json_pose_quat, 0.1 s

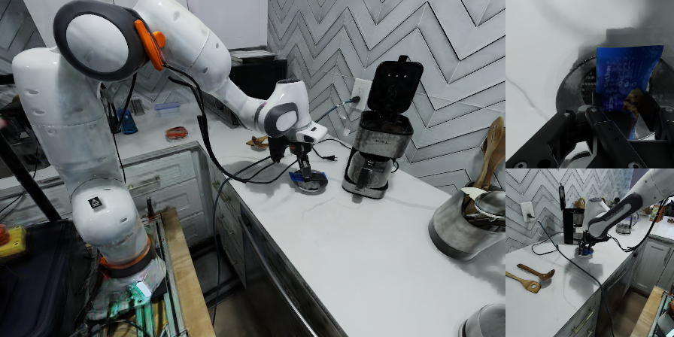R 597 -14 44, 22 -11 -97, 45 89 0, 41. Camera 152 -484 515, 36 73 -57, 89 -45 -2
{"arm": {"position": [0.597, -0.014, 0.044], "rotation": [0.122, 0.230, 0.965, -0.030], "gripper": 0.041}}

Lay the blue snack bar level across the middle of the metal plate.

{"arm": {"position": [0.602, -0.015, 0.039], "rotation": [0.126, 0.232, 0.964, -0.028], "gripper": 0.001}}
